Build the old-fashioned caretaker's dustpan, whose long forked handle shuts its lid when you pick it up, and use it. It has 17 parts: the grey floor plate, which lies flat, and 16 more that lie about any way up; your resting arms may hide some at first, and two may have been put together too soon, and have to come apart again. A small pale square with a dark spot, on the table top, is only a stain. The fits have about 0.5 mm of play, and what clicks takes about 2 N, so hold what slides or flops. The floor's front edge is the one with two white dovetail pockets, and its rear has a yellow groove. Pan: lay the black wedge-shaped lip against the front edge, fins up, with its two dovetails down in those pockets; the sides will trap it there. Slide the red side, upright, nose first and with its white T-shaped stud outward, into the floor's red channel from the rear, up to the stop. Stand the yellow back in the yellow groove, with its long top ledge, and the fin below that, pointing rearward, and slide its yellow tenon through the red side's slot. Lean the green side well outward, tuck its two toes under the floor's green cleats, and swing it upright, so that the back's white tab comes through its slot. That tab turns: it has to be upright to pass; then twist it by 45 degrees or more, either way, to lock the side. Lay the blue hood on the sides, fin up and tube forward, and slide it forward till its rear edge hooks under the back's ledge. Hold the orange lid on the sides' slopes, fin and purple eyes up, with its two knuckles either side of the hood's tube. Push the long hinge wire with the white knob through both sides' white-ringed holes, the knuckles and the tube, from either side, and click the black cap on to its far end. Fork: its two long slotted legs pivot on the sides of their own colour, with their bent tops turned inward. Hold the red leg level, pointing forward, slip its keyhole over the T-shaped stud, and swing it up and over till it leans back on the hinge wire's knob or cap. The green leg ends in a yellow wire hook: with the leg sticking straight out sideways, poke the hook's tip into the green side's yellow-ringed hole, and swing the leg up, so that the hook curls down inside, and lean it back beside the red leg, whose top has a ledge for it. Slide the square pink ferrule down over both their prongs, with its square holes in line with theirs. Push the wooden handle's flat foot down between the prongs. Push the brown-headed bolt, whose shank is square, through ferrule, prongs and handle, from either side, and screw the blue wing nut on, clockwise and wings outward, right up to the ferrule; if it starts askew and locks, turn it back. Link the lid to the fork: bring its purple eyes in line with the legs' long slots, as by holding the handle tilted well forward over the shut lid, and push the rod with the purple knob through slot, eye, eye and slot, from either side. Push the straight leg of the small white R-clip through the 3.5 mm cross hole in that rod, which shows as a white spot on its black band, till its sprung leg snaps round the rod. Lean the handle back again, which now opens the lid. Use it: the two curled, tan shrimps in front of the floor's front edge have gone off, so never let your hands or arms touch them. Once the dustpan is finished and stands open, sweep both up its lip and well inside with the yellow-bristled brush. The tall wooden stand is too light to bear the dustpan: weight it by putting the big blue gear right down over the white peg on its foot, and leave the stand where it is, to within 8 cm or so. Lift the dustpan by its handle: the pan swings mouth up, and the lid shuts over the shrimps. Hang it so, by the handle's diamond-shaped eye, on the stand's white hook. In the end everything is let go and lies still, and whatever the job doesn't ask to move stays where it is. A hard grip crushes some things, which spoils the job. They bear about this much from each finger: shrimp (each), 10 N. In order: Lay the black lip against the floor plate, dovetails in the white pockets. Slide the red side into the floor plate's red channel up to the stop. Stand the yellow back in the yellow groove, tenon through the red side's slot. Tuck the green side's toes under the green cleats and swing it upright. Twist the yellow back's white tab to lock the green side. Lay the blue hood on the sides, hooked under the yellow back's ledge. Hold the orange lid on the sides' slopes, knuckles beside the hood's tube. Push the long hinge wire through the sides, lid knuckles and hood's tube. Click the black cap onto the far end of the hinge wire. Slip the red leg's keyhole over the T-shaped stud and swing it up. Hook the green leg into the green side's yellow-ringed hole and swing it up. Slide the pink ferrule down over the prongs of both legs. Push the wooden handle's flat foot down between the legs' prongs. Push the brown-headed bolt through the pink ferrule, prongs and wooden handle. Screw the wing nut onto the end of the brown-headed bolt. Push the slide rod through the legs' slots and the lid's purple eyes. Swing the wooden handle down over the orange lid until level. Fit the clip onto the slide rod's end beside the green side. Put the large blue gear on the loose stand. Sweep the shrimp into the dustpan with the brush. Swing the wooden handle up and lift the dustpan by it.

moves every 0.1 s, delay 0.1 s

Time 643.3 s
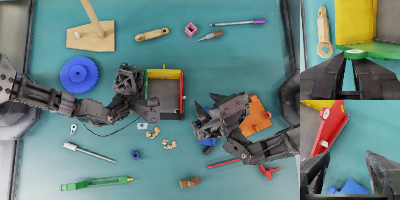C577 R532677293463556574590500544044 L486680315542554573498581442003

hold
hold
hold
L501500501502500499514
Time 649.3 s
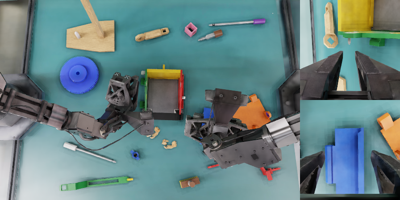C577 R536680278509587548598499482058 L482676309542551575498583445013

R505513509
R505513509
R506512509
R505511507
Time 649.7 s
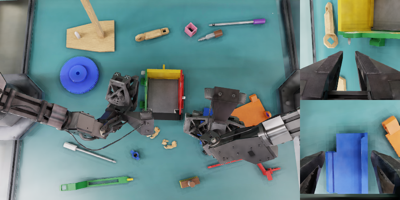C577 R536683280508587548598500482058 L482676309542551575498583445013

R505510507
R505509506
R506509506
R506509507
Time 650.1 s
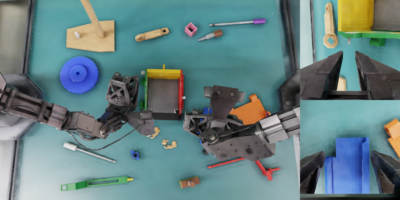C577 R536686281508587548598500482058 L482676309542551575498583445013

R506508507
R505506505
R505504503
R505503502
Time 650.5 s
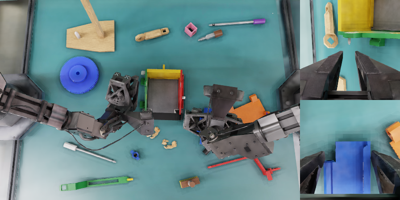C577 R537688282508587548598500482058 L482676309542551575498583445013

R505502503
R506503503
R504502502
R502501501
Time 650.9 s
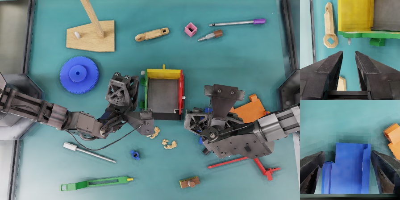C577 R538688283509587549598500482058 L482676309542551575498583445013

hold
hold
hold
R500500500500500500460
R500500500500500500460
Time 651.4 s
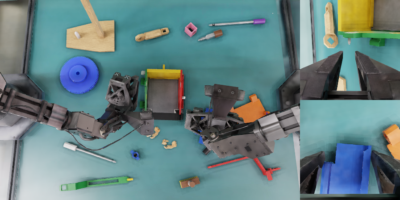C577 R538688283509587549598499483051 L482676309542551575498583445013

R500500500500500500460
R500500500500500500460
R500500500500500500460
R500500500500500500460
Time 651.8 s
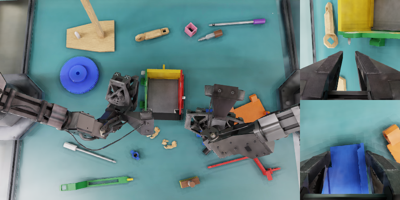C577 R538688283509587549598499483043 L482676309542551575498583445013

R500492500
R500483500
R499475499
R497469498
R495477497
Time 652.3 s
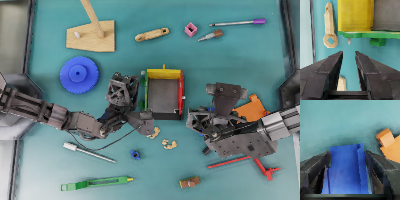C577 R539684283511586550598497482043 L482676309542551575498583445013

R494485497
R494491497
R494492497
R494493497
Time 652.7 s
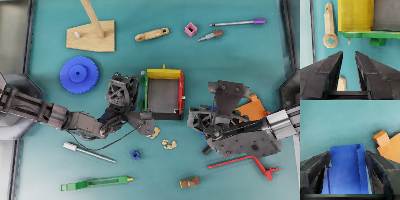C577 R540682283512586550598497482043 L482676309542551575498583445013

R494493497
R495495498
R497497499
R498498500
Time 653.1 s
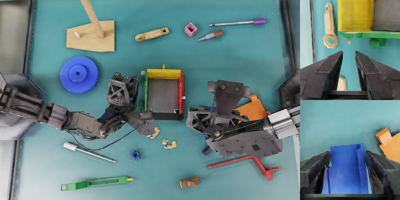C577 R538680283510587549598499482043 L482676309542551575498583445013

R499499500
hold
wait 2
R505500498496505498490 L494490496500500499508
R511500498493511496490 L488479492500499496508
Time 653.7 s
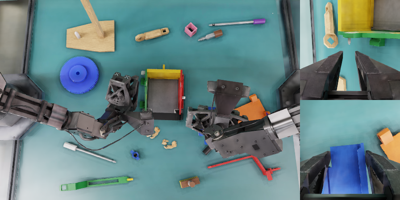C577 R538680282510587548598499482043 L482675309542551575498583445015

R513499497492514495490 L488469487500498493500
R512499496492513495490 L492465484500497491500
R511499495492511495490 L495464483499497490500
R510499494492511495490 L500465482499497490500
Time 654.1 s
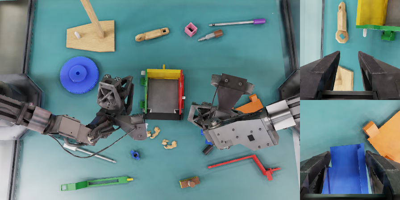C577 R542679281521590537594491468043 L479665304545547576507583445021

R510499494491511495490 L505464481498496489500
R509499493491511496490 L508463480498496488500
R509498492491511496490 L510463479497496488500
R508497491491511495490 L511463478496497487500
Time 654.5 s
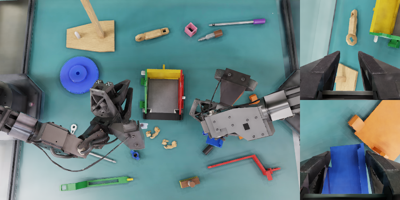C577 R544678279530592524589482457043 L480653297547543577519581444021

R507497491490511495490 L512463477496497487500
R506496490490511496490 L512463476496496488500
R505496490490511496490 L512463476495496488500
R505495489490510496490 L512464476494496488500
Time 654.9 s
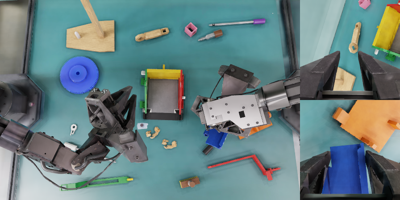C577 R546676276537592509581472449043 L483641290550539577532575442021

R504495488489510496490 L513465475493496488500
R502494488489510496490 L515465475493496488500
R502494488489510496490 L516466474493497489500
R500492486487512496490 L521472474493497490500
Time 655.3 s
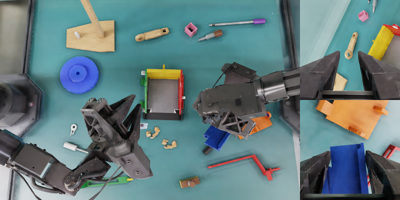C577 R547674272541591491573461443043 L487627280552539576545563437021

R499490484485513496490 L526477474493497491500
R499493488489509497490 L520487483495498494500
R498491488489509498490 L525497489497499496500
R496489486486511497490 L534505490497500497500
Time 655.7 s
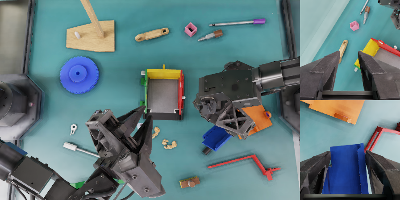C577 R546671269542587475565452441043 L493621274553540575551555435021

R492485485483513498490 L528505493
R490483486482514498490 L516503500
R488482486481514499490 L508500502
R487482487481514499490 L506500501
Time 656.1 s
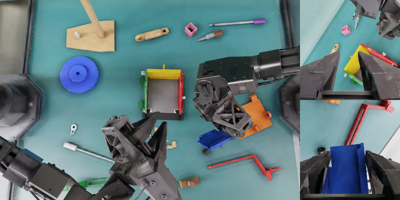C577 R543665265538580453556440443043 L499622272554540574552553433021

R485481488481514499490 L505501502
R484480490481514500490 L505500502
R482479492481513500490 L504500502
R480479494481514501490 L502499501
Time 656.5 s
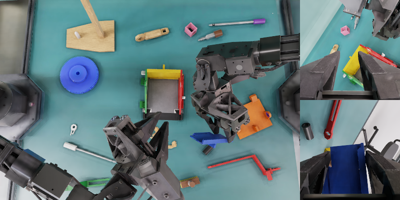C577 R537657263528567432549429450043 L500623272554540574552553433021

R478479497481514501490
R477479499481514502490
R477479502481514502490
R475479504481514503490
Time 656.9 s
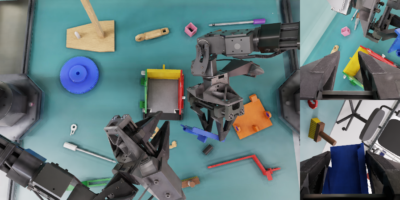C577 R529648264511550414545420459043 L501622272554540574553553433021

R475478507481514503490
R475478509482515504490
R476480512483514504490
R479483512485512503490
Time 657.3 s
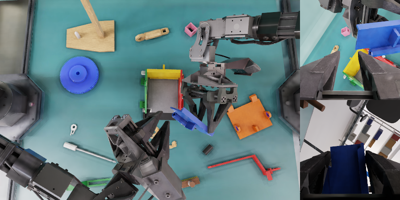C577 R521639268494533406545417468043 L501622272554540574553553433021

R482487510487510502490
R488492505491507501490
R490494505493506501490
R490494505493505500490
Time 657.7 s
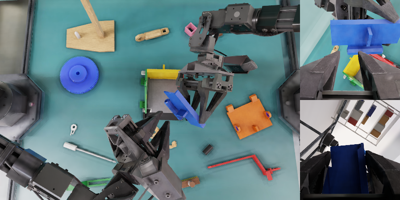C577 R517635271484523404546416472043 L501622272554540574553553433021

R491495506493505500490
R492496506494505500490
R492496505494505500490
R492497504494504500490
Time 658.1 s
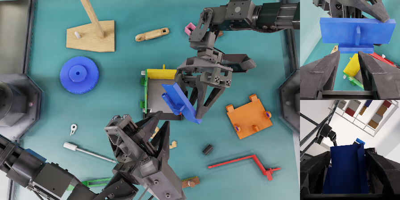C577 R516633274480519404546415474043 L501622272554540574553553433021

R492497504494504500490
R493498503494504499490
R495499502495503499490
R497502501497501498490
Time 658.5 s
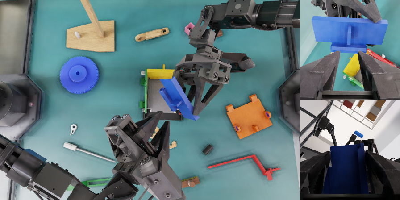C577 R514632275476515404547415475043 L501622272554540574553553433021

R497503500497501498490
R497502499497501498490
R498502499497501498490
R498502499
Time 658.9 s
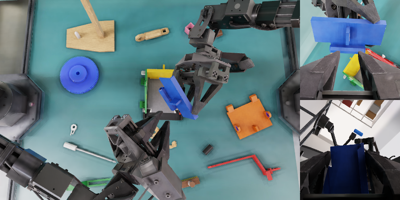C577 R513632275475514404547415476043 L501622272554540574553553433021

hold
hold
hold
hold
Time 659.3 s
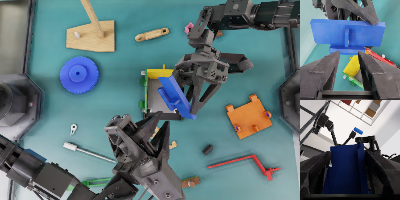C577 R513632276475513404546414477043 L501622272554540574553553433021

hold
L504502507499501501500
L508504513499502503500
L506504514499502503500
L505505513
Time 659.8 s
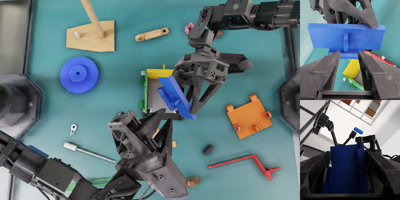C577 R513632276475513404545414477043 L503623274555541573551553432021

L503504510499501502500
L502503508
L502504508
L502504507499501501500
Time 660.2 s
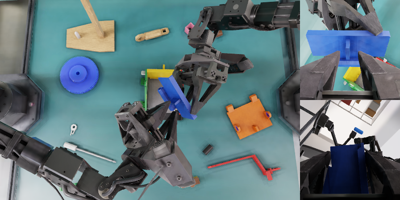C577 R513632276475513404545414477043 L505624278554543572549553431021

L501505507
L501505507
L501504507
L501505506
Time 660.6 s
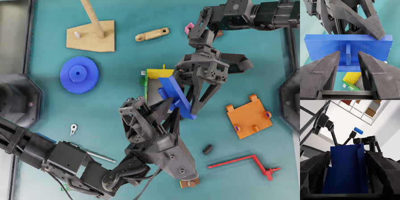C577 R513632276475513404545414477043 L506625280555543571549553430021

L500504505
L499503502
L498503500
L498503501
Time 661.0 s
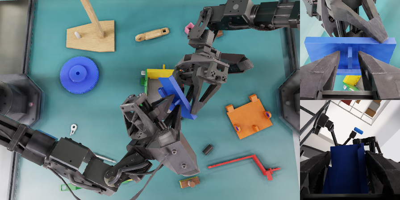C577 R513632276475513404545414477043 L507625281555544571549552430021

L498503500
L498503501
L499502500
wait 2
L500500500500500500480
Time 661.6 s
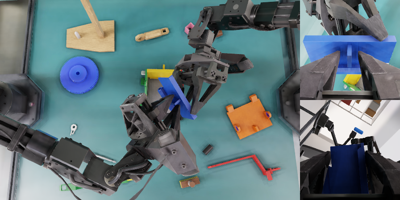C577 R513632276475513404545414477043 L506626281555544572549553431021

L500500500500500500480
L500500500500500500491
hold
hold
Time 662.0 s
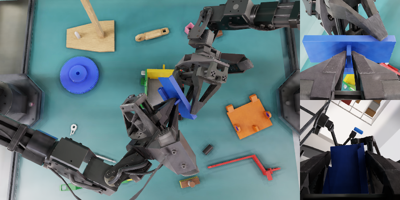C577 R513632276475513404545414477043 L506626281555544571549553430004

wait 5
R500500500500500501514
R500500501500500501511
R500500501500500500509
hold
hold
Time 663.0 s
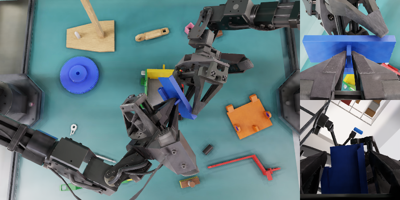C577 R513632276475512404545414477053 L506626281555544571549553430004

hold
R502498509
R504497515
R504498519
R502497521
R501497518
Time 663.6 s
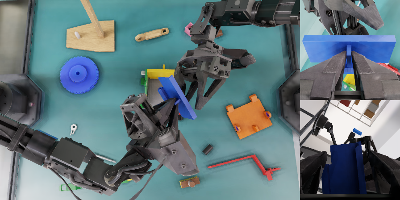C577 R515632279476512404545414478053 L506626281555544571549553430004

R500498515
R500498513
R500498512
R500497513
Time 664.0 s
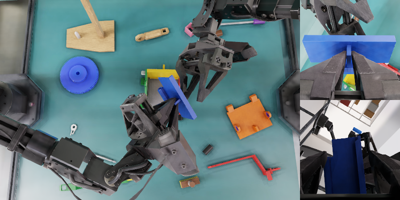C577 R516631283476512404546414478053 L506626281555544571548553430004

R500498513
R499498510
R498499507
R498499505
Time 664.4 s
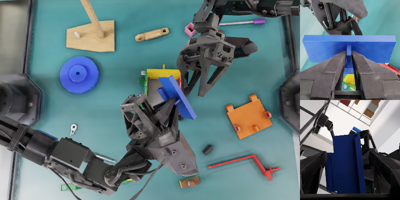C577 R517631285476512404546414478053 L506626281555544571548553430004

R498499505
R498499505
R498498505
R498499504
R499500502
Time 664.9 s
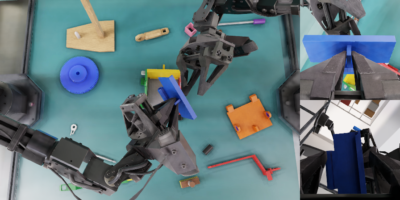C577 R516631286476512404545414477053 L506626281555544571548553430004

hold
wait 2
R507507493506496499500
R514513487513493499500
R519519482517490499500
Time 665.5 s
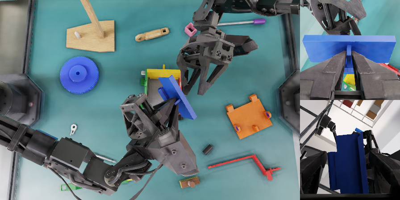C577 R518634285478519404544414473053 L506626281555544571548553430004

R522522478519488499500
R523527479520487499500
R523530482520486498500
R523532485520486498500
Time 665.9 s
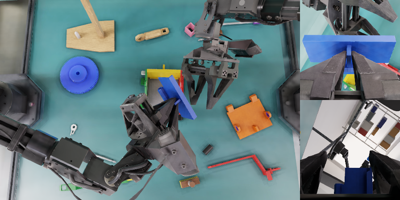C577 R524643279492541409547421460053 L506626281555544571548553430004

R522533488520486498500
R521532491520486499500
R521531493519486499500
R520529497519485500500
